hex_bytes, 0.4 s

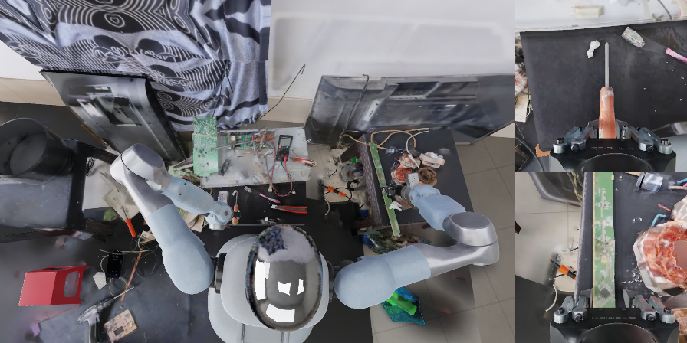R 651 1315 339, -4 93 37, 99 -2 15, 43. L -100 1306 200, 15 98 13, 99 -14 -8, 24. Camera 1340, 0 95 31, 100 0 0

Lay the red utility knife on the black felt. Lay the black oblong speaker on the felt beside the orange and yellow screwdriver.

8037FD7F77FC7FA7FB77B7FF7FB7F78078028048DF
